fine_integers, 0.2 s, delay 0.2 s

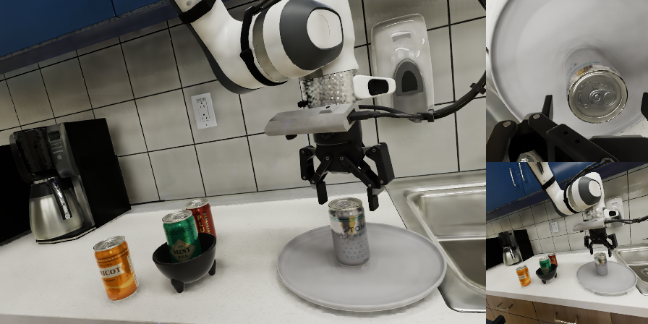R 457 -246 101, 1 0 -100, 48 88 0, 88. Camera -40 -265 293, 92 35 -17, 32 -93 -19
45689,-24559,10072,7666,30318,3,8760

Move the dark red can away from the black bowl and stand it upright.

46418,-17163,13993,6147,30435,-26,8755
